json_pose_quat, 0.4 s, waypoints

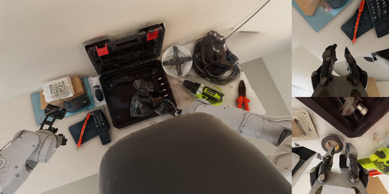R 251 -173 33, 11 9 -99, 59 -81 0, 32. L 334 319 131, 20 6 -98, -53 -83 -15, 23. Camera 170 12 1007, 23 -8 -97, -33 -94 0
{"right": {"position": [0.251, -0.173, 0.033], "rotation": [0.024, -0.949, -0.308, -0.067], "gripper": 0.032}, "left": {"position": [0.334, 0.319, 0.131], "rotation": [0.055, -0.953, 0.285, -0.086], "gripper": 0.023}}

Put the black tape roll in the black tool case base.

{"right": {"position": [0.250, -0.174, 0.016], "rotation": [0.023, -0.948, -0.309, -0.067], "gripper": 0.034}, "left": {"gripper": 0.022}}
